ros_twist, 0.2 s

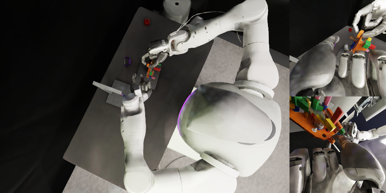R 447 -134 218, 11 81 -58, -99 12 -3, 19, tips -50 -73 198, -47 -98 196, -29 -70 100, -9 -76 95, 8 -85 85. L 471 -62 202, 55 -83 -5, -66 -40 -64, 30, tips -47 77 194, -44 115 194, -23 78 97, -4 79 90, 17 85 83. Camera 347 107 1089, 4 -9 -100, -90 -44 0

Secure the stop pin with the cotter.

right_twist: {linear: {x: 0.000, y: 0.001, z: -0.006}, angular: {x: 0.00, y: 0.00, z: 0.00}}
right_gripper: {position: 0.022}
right_thumb: {thumb_x: -0.002, thumb_y: 0.005, thumb_z: 0.002}
right_index: {index_x: 0.000, index_y: 0.000, index_z: 0.000}
right_middle: {middle_x: 0.000, middle_y: 0.000, middle_z: 0.000}
right_ring: {ring_x: 0.000, ring_y: 0.000, ring_z: 0.000}
right_little: {little_x: 0.000, little_y: 0.000, little_z: 0.000}
left_twist: {linear: {x: 0.000, y: 0.000, z: 0.000}, angular: {x: 0.00, y: 0.00, z: 0.00}}
left_gripper: {position: 0.032}
left_thumb: {thumb_x: 0.000, thumb_y: 0.000, thumb_z: 0.000}
left_index: {index_x: 0.000, index_y: 0.000, index_z: 0.000}
left_middle: {middle_x: 0.000, middle_y: 0.000, middle_z: 0.000}
left_ring: {ring_x: 0.000, ring_y: 0.000, ring_z: 0.000}
left_little: {little_x: 0.000, little_y: 0.000, little_z: 0.000}
